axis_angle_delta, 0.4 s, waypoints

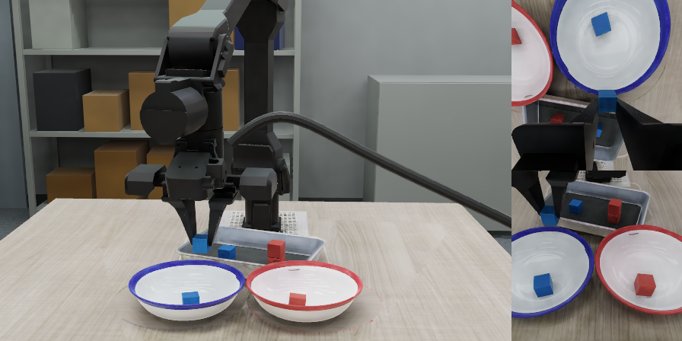R 245 -68 71, -2 1 -100, -11 -99 0, 16. Camera 1031 36 342, -97 -4 -23, -5 100 0

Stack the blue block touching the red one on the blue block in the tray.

position: -8.7 2.2 -1.2; rotation: 0.00 0.05 -1.00 13.4; gripper: 0.9
